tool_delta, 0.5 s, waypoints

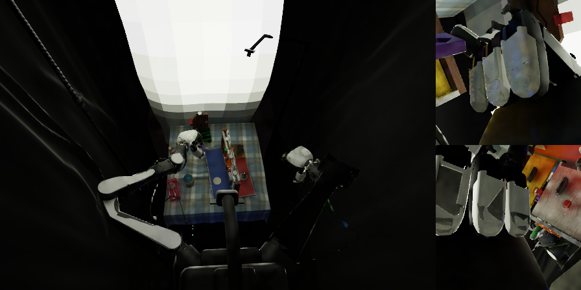R 350 1039 502, -46 89 -8, 37 11 -92, 85, tips 37 131 72, 41 19 87, 26 79 3, 39 82 -12, 57 74 -22. L -66 1052 616, 75 66 7, -10 1 100, 27, tips 23 -99 80, 24 -49 85, 19 -76 14, 35 -76 4, 52 -75 -7. Camera 1162, 1 85 52, 100 -1 0

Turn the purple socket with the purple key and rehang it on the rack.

R500500500500499500503t500499500i500501500l500500500 L466491513501461501477t500500500i500500500
